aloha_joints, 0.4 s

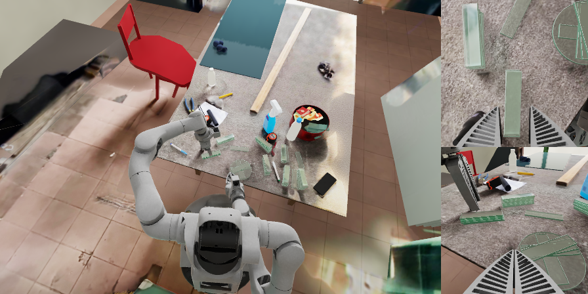R joints -112 0 -26 -142 -15 -44 -6, 418 -42 64, 83 17 -53, 21 -98 0, 0. L joints -17 30 100 -82 -52 65 -36, 565 99 70, 7 -14 -99, -91 -40 0, 43. Camera -161 -2 1323, 52 2 -85, 7 -100 2
[-0.303, 0.529, 1.739, -1.429, -0.916, 1.135, -0.632, 0.36, -1.961, 0.005, -0.449, -2.482, -0.254, -0.770, -0.103, 0.00]

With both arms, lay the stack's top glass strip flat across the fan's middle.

[-0.335, 0.445, 1.803, -1.321, -0.899, 1.077, -0.699, 0.37, -1.961, 0.005, -0.449, -2.482, -0.254, -0.770, -0.103, 0.00]
